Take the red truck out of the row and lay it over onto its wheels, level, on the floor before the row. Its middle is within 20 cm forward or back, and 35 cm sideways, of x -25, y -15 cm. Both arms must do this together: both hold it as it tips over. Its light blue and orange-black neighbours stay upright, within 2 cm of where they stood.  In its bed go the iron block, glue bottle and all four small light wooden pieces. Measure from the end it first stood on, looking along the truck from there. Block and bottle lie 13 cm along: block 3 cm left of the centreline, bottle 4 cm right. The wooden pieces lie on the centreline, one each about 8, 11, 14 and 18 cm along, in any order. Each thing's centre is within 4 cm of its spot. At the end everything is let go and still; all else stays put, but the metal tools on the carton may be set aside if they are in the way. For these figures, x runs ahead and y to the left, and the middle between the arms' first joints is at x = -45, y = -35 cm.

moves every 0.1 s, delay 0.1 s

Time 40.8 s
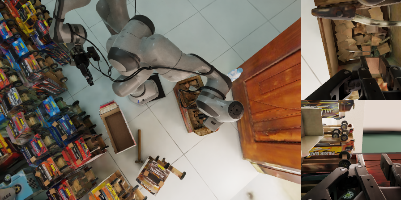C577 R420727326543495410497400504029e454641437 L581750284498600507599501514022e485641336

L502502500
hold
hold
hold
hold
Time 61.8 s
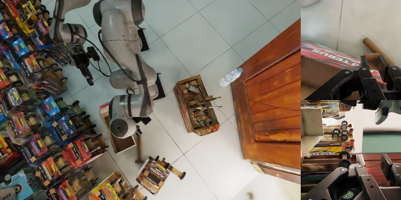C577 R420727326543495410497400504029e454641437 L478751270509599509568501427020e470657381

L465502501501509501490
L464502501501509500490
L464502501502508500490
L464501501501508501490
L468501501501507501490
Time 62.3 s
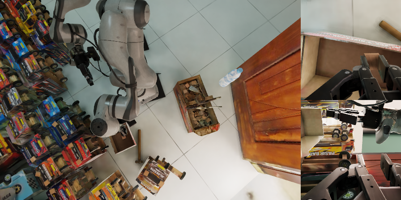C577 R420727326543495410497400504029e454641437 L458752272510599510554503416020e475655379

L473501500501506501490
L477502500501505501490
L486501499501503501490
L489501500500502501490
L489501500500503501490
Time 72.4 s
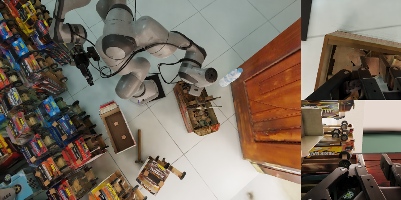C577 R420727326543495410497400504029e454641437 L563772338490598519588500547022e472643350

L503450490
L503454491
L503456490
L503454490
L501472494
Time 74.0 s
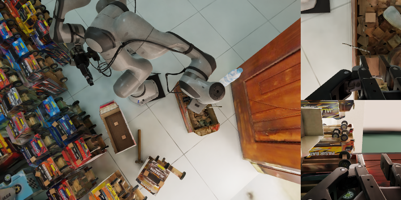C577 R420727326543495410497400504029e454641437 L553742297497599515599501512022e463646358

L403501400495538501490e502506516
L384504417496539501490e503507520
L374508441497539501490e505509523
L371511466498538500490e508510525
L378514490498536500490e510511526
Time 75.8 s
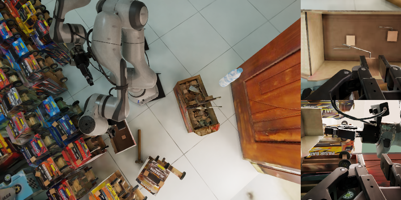C577 R420727326543495410497400504029e454641437 L448757269508600504541501409022e473654377

L501531501
L501528501
L501530501
L501531501
L501530501
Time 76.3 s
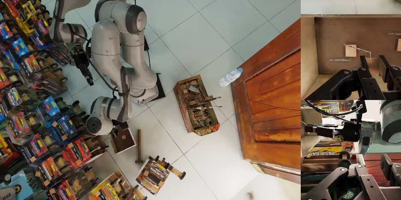C577 R420727326543495410497400504029e454641437 L449771270508600504541501409022e472650369

L501528500
L501527500
L501521500e491493479
L500515500e492496486
L500507500
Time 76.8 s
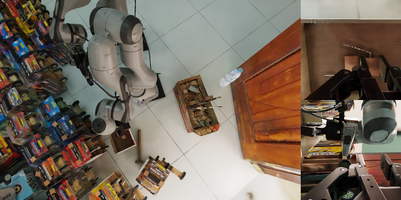C577 R420727326543495410497400504029e454641437 L450784270508600504541500409022e469645357

L499505500
L500503500500500499514
L500502500500500499509
L500500500499500499509
hold
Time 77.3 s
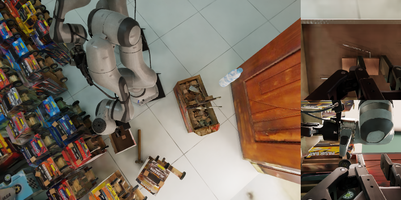C577 R420727326543495410497400504029e454641437 L450786270508600504541500409030e468645356

L499494500
L498488500
L497471500
L497458500
L496448500
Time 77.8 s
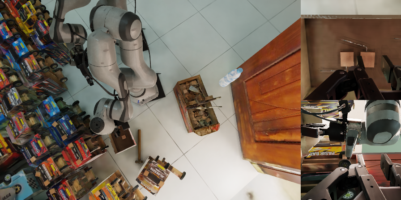C577 R420727326543495410497400504029e454641437 L449778269508600502541499409030e468647363

L496447500
L496446499
L496446499
L499468500e497508511
L501491501e495503503
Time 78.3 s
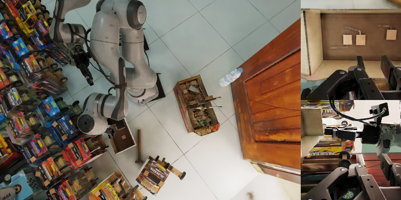C577 R420727326543495410497400504029e454641437 L447752269508600502541499409030e471656380

L502505500
hold
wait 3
L501499499e500499499
L508497496501501501500e498499498
L520495490e495498496
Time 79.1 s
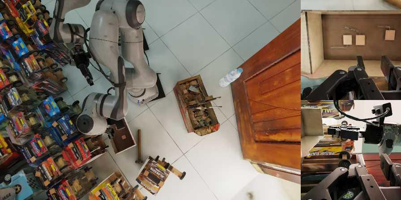C577 R420727326543495410497400504029e454641437 L448751268508600503540500408030e469656380

L533493485500501501500e491497494
L541491484500502502500e491497494
L549489484499502502500e490497493
L559489486499502502500e488497491
L567489490499503501500e487496490
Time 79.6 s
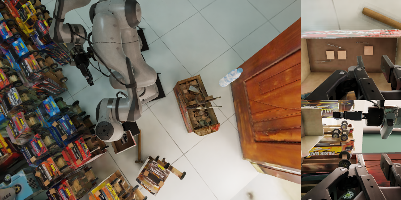C577 R420727326543495410497400504029e454641437 L470746261505600502538500407030e465655376

L575490497500503501500e487496488
L579490505500502501500e488496488
L581491515499502502500e488497489
L582493526499503501500e488498490
L581495537e488499490
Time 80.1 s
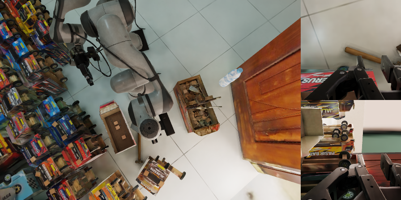C577 R420727326543495410497400504029e454641437 L511741265502600501534500406030e458653371

L576497545499502500500e488498490
L570498553499503501500e489498490
L563500561e490499490
L553502564e491499491
L543503565500502500500e491500492
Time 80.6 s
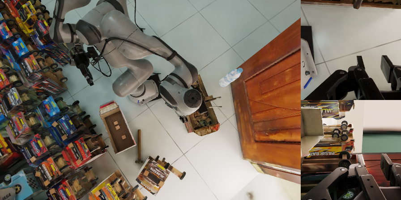C577 R420727326543495410497400504029e454641437 L543741291501600500531499405030e452653366

L534504563e492500492
L526505559e493500493
L518505551501501501500e495500494
L512505542e496499495
L507503531e497500496
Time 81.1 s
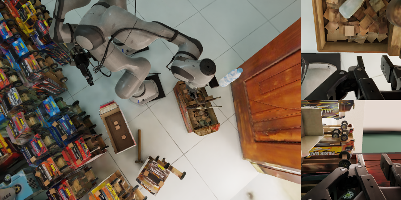C577 R420727326543495410497400504029e454641437 L558743323500600500530500404030e447653363

L503502518e496501498
L501501507e498501500
hold
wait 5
L500512500500502500500
L501523501500503499500
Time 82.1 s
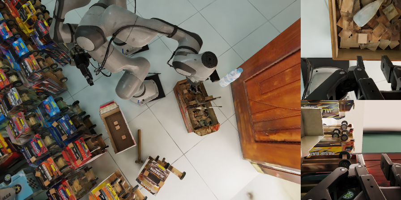C577 R420727326543495410497400504029e454641437 L559744327500600500529500404030e447653362

L502531500
L502529501500502500500
L501527501
L502528501
L501529500
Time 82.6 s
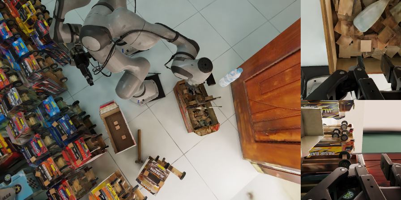C577 R420727326543495410497400504029e454641437 L559760327500600500525500403030e453650360

L501529501e518494499
L501526501e518494499
L501524500
L501518500
L501514501
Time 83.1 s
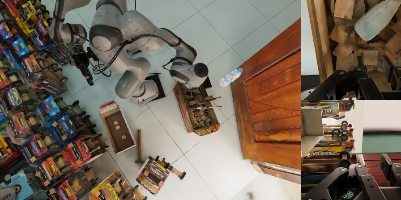C577 R420727326543495410497400504029e454641437 L559773327500600500525500403030e461647358

L501507501
L501505501
L501502500500500500470
L501501501500499500470
L500502501500499500472
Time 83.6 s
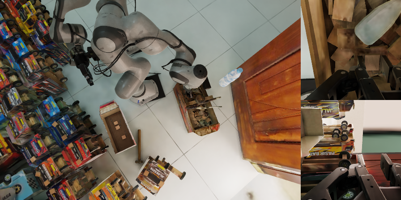C577 R420727326543495410497400504029e454641437 L559774327500600500525500403024e463646357

L500502500500500500481
L500497500500500500481
L500492500500500500481
L499473501e478511516
L499457501e469516521
L499449502
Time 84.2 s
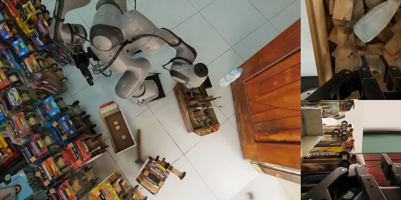C577 R420727326543495410497400504029e454641437 L560765327501600499526499403020e458648360

L499452501
L499454499
L499452499
L498472500
L498491499
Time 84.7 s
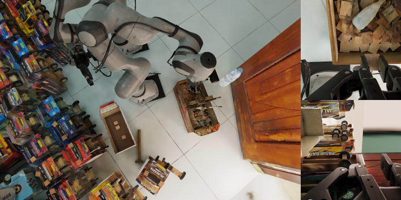C577 R420727326543495410497400504029e454641437 L560744328501600500526500403020e448654366

L499503499
L500500499
hold
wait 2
L499499497e500500500
L498498486e502499500
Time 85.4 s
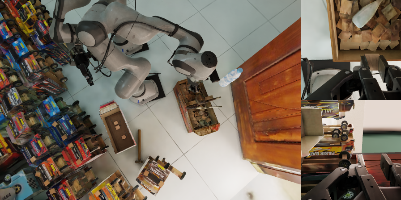C577 R420727326543495410497400504029e454641437 L559743327500600500526500403020e448654367

L495496470e505499502
L490496455500499499490e507498503
L484496445e508499504
L476496437499498498490e508499504
L467496431499498498490e509499506
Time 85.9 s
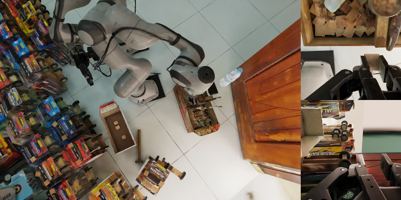C577 R420727326543495410497400504029e454641437 L553741303502600499527499404020e452654368

L456497430499498498490e510500506
L446499432499497499490e511499506
L436501436499497499490e511500506
L428504442499497499490e511500506
L422506452499497499490e511501507
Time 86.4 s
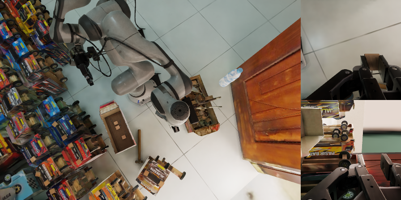C577 R420727326543495410497400504029e454641437 L523741269504600498531497405020e458653371

L419508463499497499490e510502508
L418510474499497499490e510502509
L420511484499496499490e510502508
L426512493499496500490e510502508
L432513500500497499490e509503507
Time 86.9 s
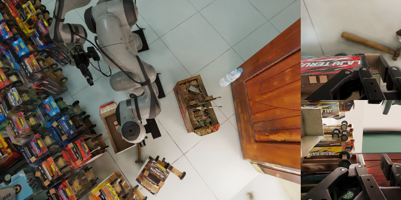C577 R420727326543495410497400504029e454641437 L480746257505600498536496407020e463654375

L441513506500497499490e509502507
L450512508499497499490e508503506
L462510509e507503506
L474508508499498499490e505502505
L485504505e503501503
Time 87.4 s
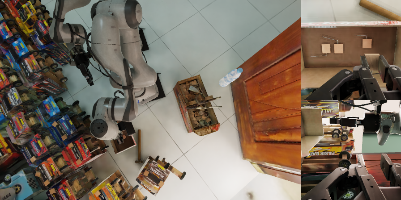C577 R420727326543495410497400504029e454641437 L457751261507600498540495408020e467655378

L494502501e501500500
hold
hold
hold
hold
hold
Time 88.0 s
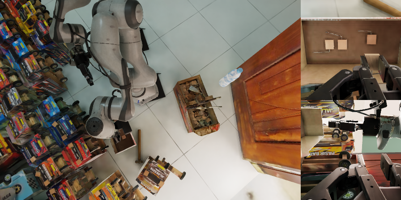C577 R420727326543495410497400504029e454641437 L455751261507600497540495409020e468655378

hold
hold
L502512500
L504525499
L504533499
L503530498
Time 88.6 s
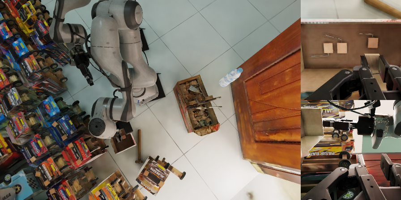C577 R420727326543495410497400504029e454641437 L456758261507600497541495409020e468654375

L502528499
L502529499
L502530498
L501529498
L501528498
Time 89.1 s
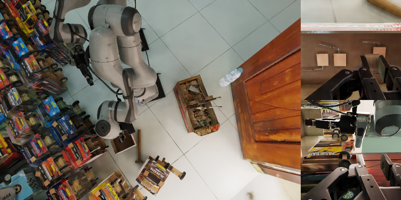C577 R420727326543495410497400504029e454641437 L457775261507600497540495409020e467647363

L501527499
L502520499
L501514499
L501507499
L500505500
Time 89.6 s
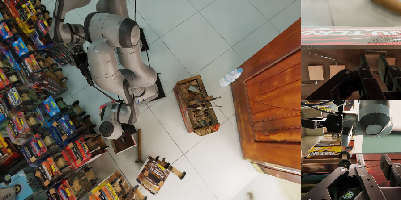C577 R420727326543495410497400504029e454641437 L458784260507600497541495409020e466644351

L501503500500500500514
L500503501501500500510
L500503502501500500510e495501498
L500502502e495501500
L500496503
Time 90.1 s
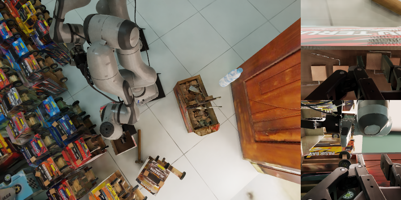C577 R420727326543495410497400504029e454641437 L458785260507600497541494409030e465644352

L499490504
L498472503
L496457502
L495447503501500500540
L496446504501500500540
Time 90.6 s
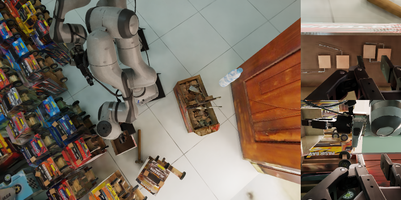C577 R420727326543495410497400504029e454641437 L457769260507600497541494409032e465649366

L497446503501500500540
L497445503501500500534
L498468503501501499525
L501491502501500499515
L502505501500500500506
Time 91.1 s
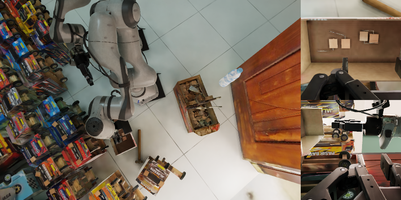C577 R420727326543495410497400504029e454641437 L456750261507600498541495409075e465657379

hold
L499498501
hold
hold
hold
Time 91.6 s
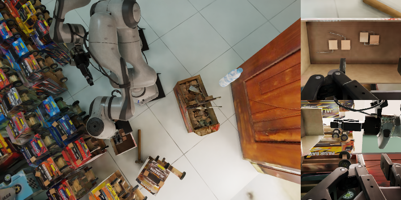C577 R420727326543495410497400504029e454641437 L456750261507600497541495409074e465656378

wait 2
L506498496500498500500e498498497
L524492487500493502500e495494490
L552484475500486503500e490488478
L582478470500479505500e489483467
L608477477499474505500e491481462
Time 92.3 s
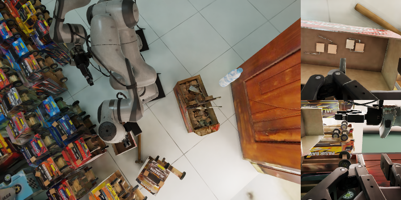C577 R420727326543495410497400504029e454641437 L475745253502600497559496419074e463653372

L633478496499470504500e496482462
L649482524499467502500e502484463
L652487555500466501500e508485465
L640494584502466501500e511488471
L616499602503468501500e513491477
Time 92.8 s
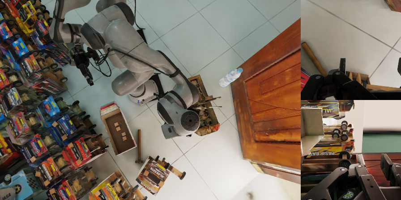C577 R420727326543495410497400504029e454641437 L542737267499600495594499465074e462646357

L588502604504473500500e513493483
L557502589503480500500e509496490
L529502555503488500500e505498494
L510501519502496500500e503499497
hold
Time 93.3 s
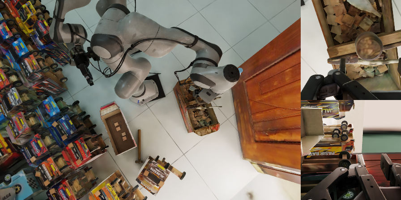C577 R420727326543495410497400504029e454641437 L576738310500600500600500503074e466643350

hold
L501500502
L501500502
hold
hold
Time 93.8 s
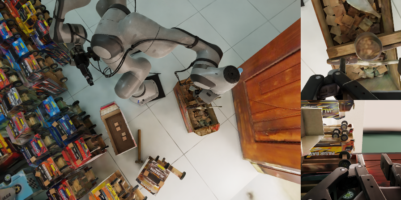C577 R420727326543495410497400504029e454641437 L576738309500600500600500503074e468643349

hold
L503510500
L505521500
L504529499
L502528499
L500524500
L500524500
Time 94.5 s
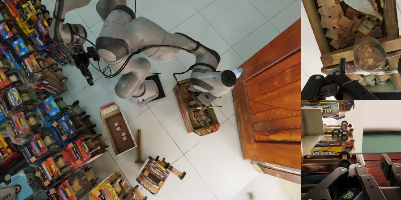C577 R420727326543495410497400504029e454641437 L577750310499600501600500503074e472642347

L500519499
L501513499
L501507500
L500505500
L499502499499500500460
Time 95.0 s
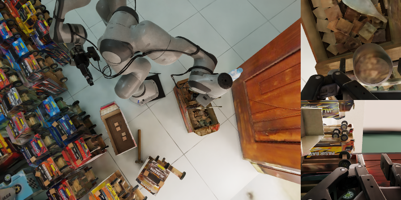C577 R420727326543495410497400504029e454641437 L578756310500600501600500503074e474641345

L500501499499500500460
L500500498499500500460
L500500498499500500460
L500500498499500500460
L500500498499500500460
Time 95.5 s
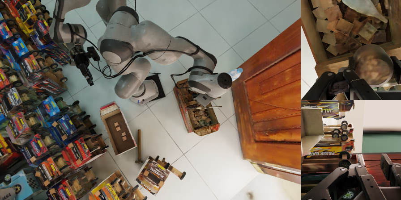C577 R420727326543495410497400504029e454641437 L578756310500600500600500503053e474642345

L500495498499500500460
L500490498
L500471500
L500454501
L499465501
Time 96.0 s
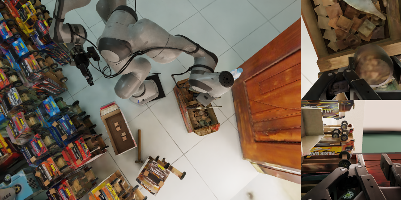C577 R420727326543495410497400504029e454641437 L578747309500600499600500503053e473642347

L499488501
L501505501
L503500501
L501495502
L500496501
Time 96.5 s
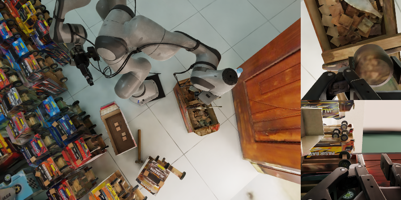C577 R420727326543495410497400504029e454641437 L578745309499600499600501503053e470642348

L500498501
hold
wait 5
L488499492500503499490
L477499484500507499490
L468499479500509499490
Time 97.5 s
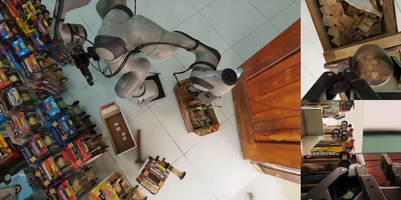C577 R420727326543495410497400504029e454641437 L573744306500600500600500498053e467643350

L470499482500508500490
L472499482500508500490
L471499480499508500490
L471499480499508500490
L471499480499508500490
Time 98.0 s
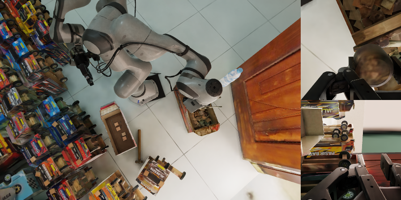C577 R420727326543495410497400504029e454641437 L560743297501600500599499484053e459646356

L471499480499508500490
L470499480499508500490
L470500481499508500490
L471499481499508500490
L470500482499508500490
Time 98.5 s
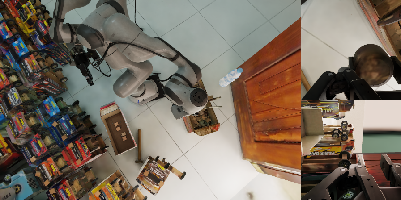C577 R420727326543495410497400504029e454641437 L544743286501600499595498467053e454651363

L469500483499508500490
L469500483499508500490
L469500483499508500490
L469500484499508500490
L469501485499508500490
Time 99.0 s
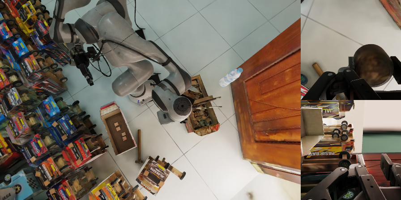C577 R420727326543495410497400504029e454641437 L529743278502600499588497453053e452654370

L469501487499508501490
L468501487499508501490
L468501487499508500490
L467501488499507500490
L467502489499507500490
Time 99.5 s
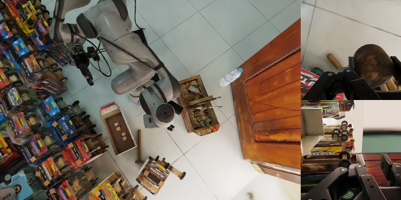C577 R420727326543495410497400504029e454641437 L515743272502600498581497442053e453658376

L467501489499508500490
L467502490499507500490
L467502491500507501490
L467503492500507501490
L466502491499507500490
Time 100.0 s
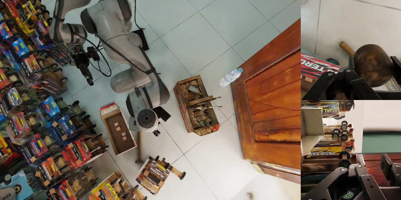C577 R420727326543495410497400504029e454641437 L497744266502600497571497430053e457660381

L465503492499507500490
L466503493499507500490
L467503493499508501490
L467503492499508501490
L466504492500507501490
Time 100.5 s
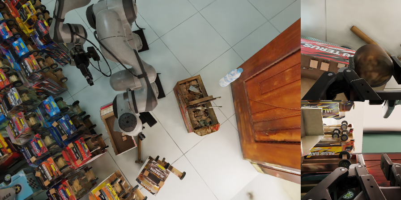C577 R420727326543495410497400504029e454641437 L479746263502600496560496420053e462660383

L466503492500507500490
L466502492499507500490
L466502493499507500490
L469503493499506501490
L473502493500505501490
